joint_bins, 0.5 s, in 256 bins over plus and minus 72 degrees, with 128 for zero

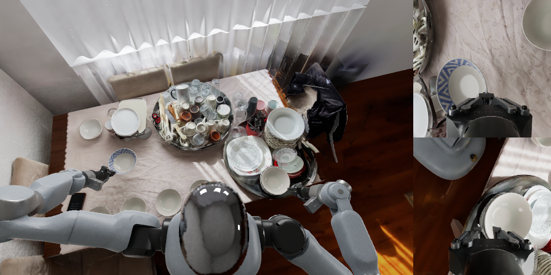R joints -142 40 94 133 -22 34 -61, 215 -391 162, 30 23 -93, 73 58 38, 23. L joints 74 33 23 -107 0 -19 -2, 336 509 134, 42 -20 -89, -81 36 -46, 2. Camera -45 6 1266, 46 1 -89, -1 -100 -2

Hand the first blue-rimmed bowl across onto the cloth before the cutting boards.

123 127 130 128 127 127 132 60 131 114 129 161 106 122 139 0
